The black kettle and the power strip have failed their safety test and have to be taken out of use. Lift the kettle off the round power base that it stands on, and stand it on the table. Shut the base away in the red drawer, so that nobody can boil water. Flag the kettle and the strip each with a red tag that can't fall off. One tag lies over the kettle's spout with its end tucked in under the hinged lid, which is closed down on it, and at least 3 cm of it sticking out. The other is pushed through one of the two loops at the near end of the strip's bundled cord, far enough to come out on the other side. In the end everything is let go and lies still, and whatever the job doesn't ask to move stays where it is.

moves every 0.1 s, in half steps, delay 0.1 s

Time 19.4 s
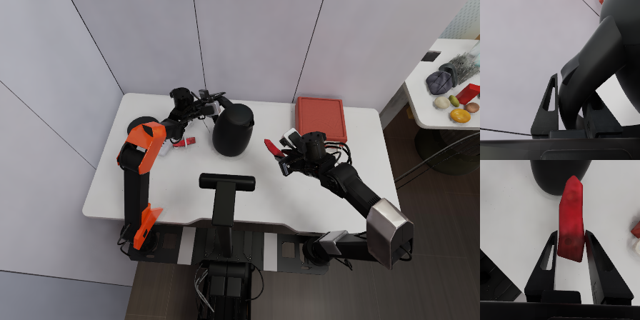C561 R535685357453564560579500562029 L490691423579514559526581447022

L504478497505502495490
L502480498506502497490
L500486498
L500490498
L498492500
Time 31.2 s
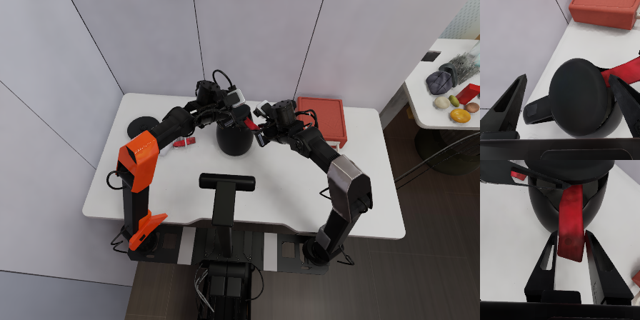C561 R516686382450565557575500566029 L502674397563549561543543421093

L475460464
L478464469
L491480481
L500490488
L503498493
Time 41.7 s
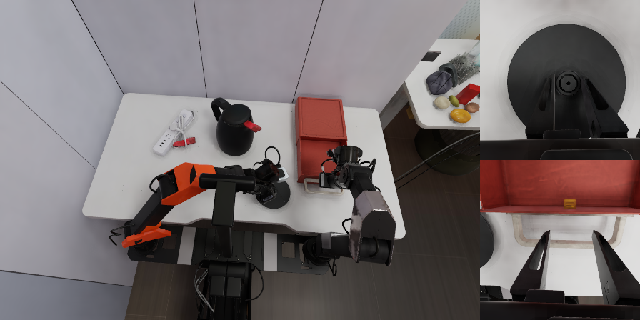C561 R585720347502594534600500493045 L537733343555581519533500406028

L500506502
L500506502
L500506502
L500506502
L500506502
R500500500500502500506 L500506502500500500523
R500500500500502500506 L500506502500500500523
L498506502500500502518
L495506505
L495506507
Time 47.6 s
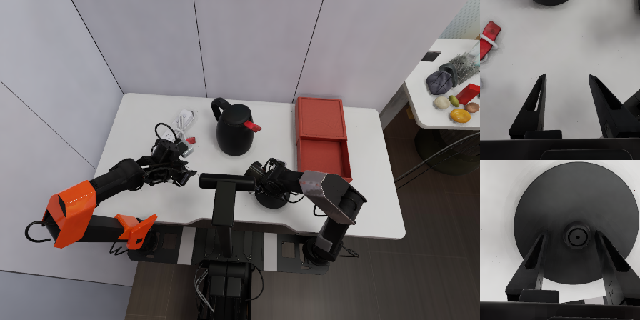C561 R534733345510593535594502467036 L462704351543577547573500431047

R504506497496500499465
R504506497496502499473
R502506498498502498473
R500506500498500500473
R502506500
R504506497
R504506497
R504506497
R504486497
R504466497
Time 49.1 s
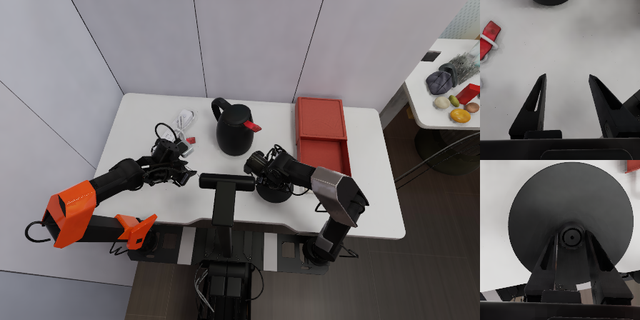C561 R539711347511594531596497472029 L462704351543577547573500431047

R599464566505494507490
R619486569505498505490
R621488568505496503490
R621488568505496503490
R619490569505498503490
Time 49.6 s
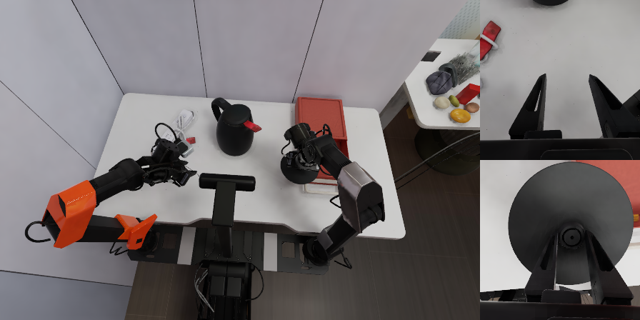C561 R564709362507595531599499483029 L462704351543577547573500431047

R617492569504498501490
R613494570504496501490
R584524551
R554554533502504500490
R522578510
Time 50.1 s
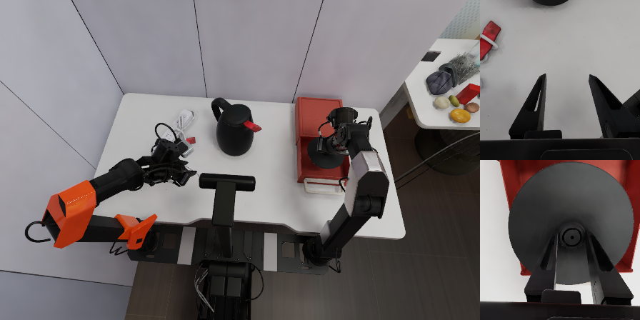C561 R586713375504594534599500488029 L462704351543577547573500431047

R508584499
R505572495
R503560495
R504544499
R504532501
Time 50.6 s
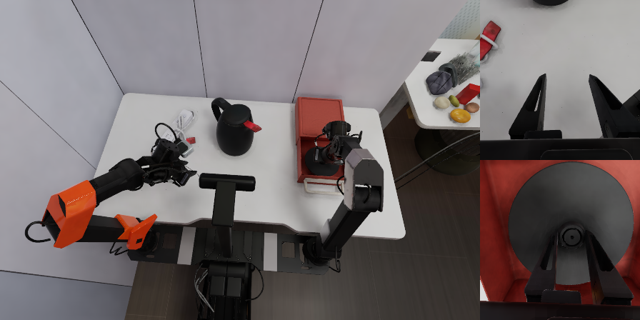C561 R586731375504594533599500487029 L462704351543577547573500431047

R504516501
R504504499
R504502497
R504502497
R504502497
R504502497
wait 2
R502500498500500500518
R502500500500500500518
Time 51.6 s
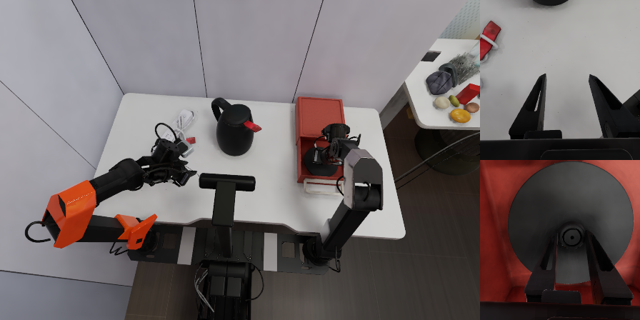C561 R587731376504594535599501488031 L462704351543577547573500431047

R500500500500500500514
hold
hold
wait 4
R501480496
R501458492
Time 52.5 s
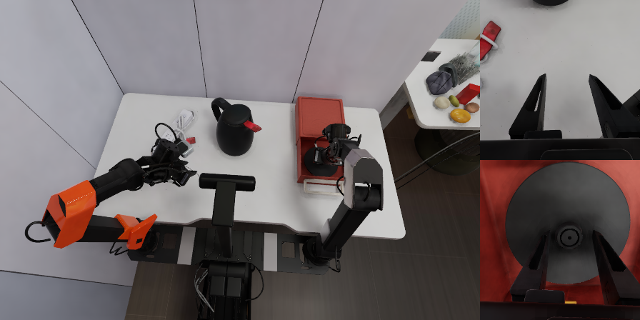C561 R587731375504594533599500487045 L462704351543577547573500431047

R499422482
R500392476506500499500
R497412434508500499500
R494446395510500498500
R492486370
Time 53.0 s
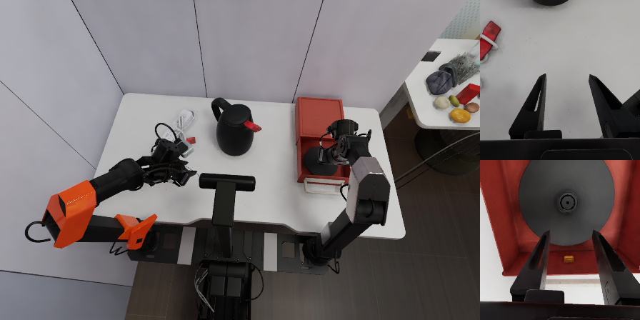C561 R586717358504595531599500488045 L462704351543577547573500431047

R492504373508500501500
R497544434506500501500
R501574496508500499500
R505558550
R507528576
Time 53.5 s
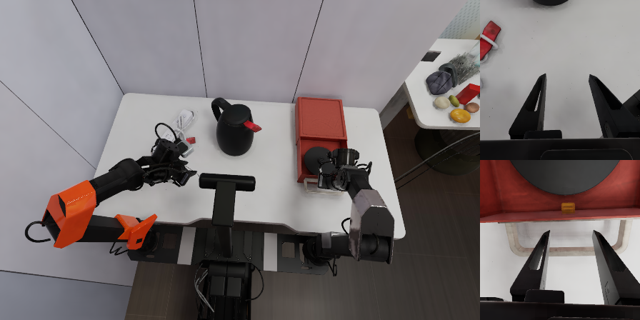C561 R586728351504594533599500488045 L462704351543577547573500431047

R509506602
R509502612
R509504612
R507504610
R507506608
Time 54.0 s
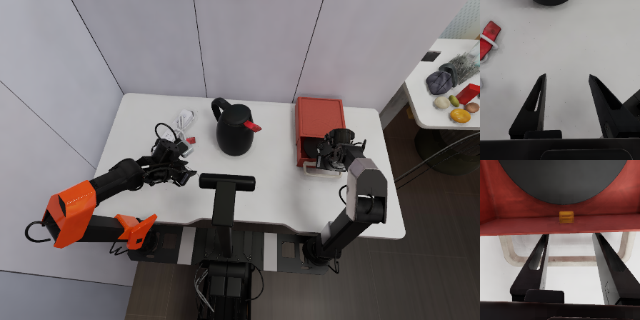C561 R588728374504594533599500488045 L462704351543577547573500431047

R508506606
R507506586
R506506568
R503506550
R502502544
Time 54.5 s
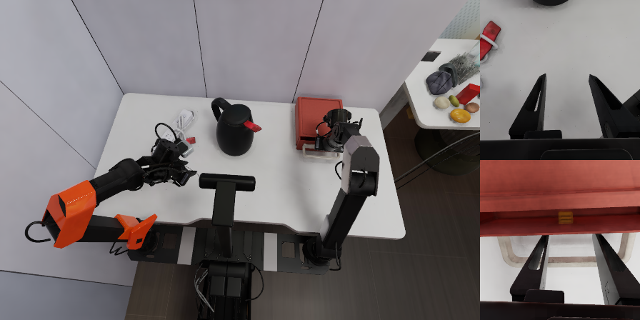C561 R589729390504594533599500488045 L462704351543577547573500431047

R501500528
R501498516
R499498508
R499494508
R499494508
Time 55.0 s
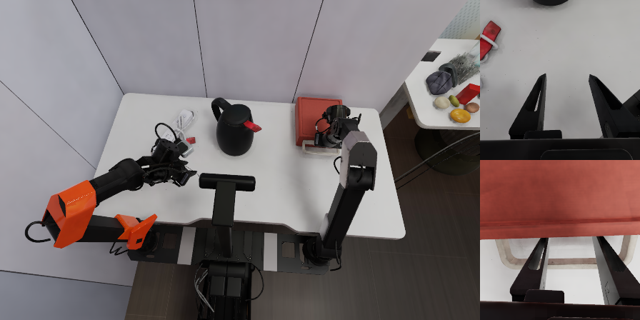C561 R589730392504595532599500488045 L462704351543577547573500431047

R499494508
R499494506
R499494506
R499496504
R499498504
R500498502
R498482490
R496468476
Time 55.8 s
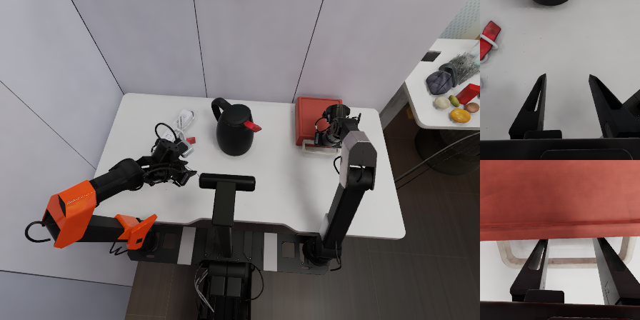C561 R589729393504594533599500488045 L462704351543577547573500431047

R493442446
R491424422
R491420412
R492426408
R493446424
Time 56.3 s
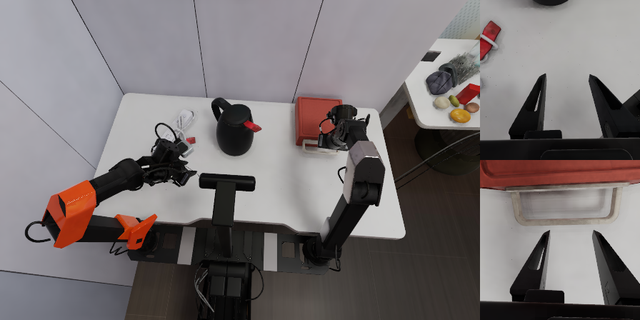C561 R587713379504594535599500488045 L462704351543577547573500431047

R496462444
R499482468
R501498482
R500506488
R500506488
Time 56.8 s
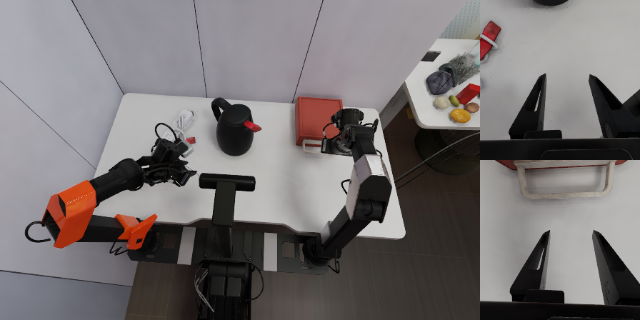C561 R587707373504593537599500488045 L462704351543577547573500431047

R500508488
R500508490
R501506492
R501502496
hold
hold
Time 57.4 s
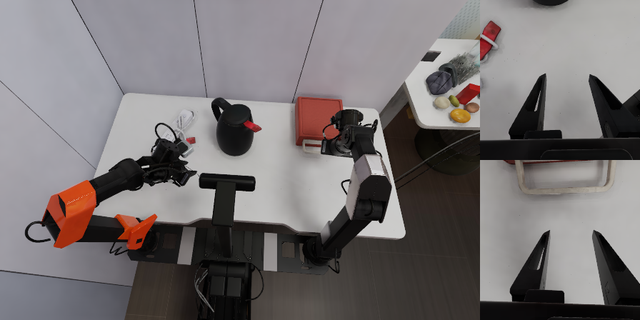C561 R587708372504594535599500488045 L462704351543577547573500431047

hold
hold
hold
hold
hold
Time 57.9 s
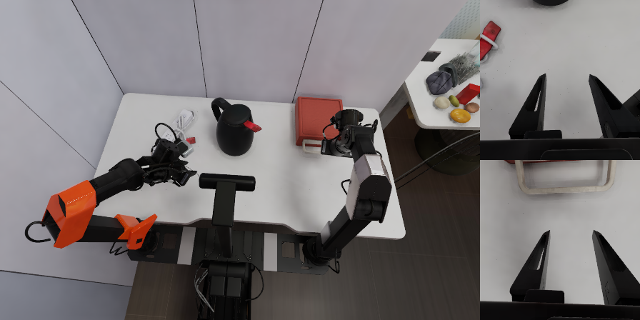C561 R587708372504594535599500488045 L462704351543577547573500431047

hold
hold
hold
hold
hold
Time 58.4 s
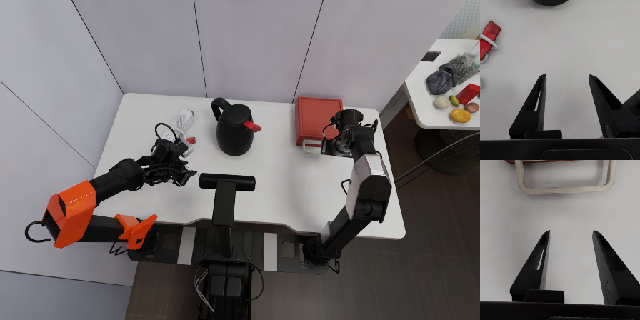C561 R587708372504594535599500488045 L462704351543577547573500431047

hold
hold
hold
hold
hold
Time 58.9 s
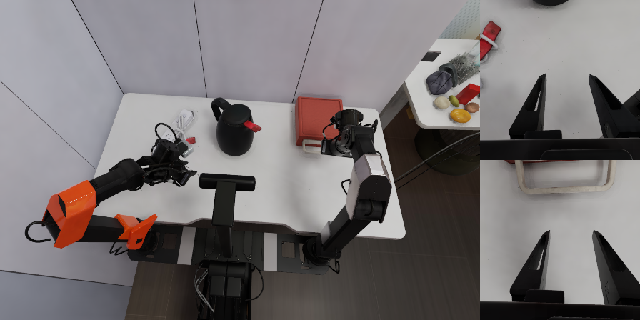C561 R587708372504594535599500488045 L462704351543577547573500431047

done
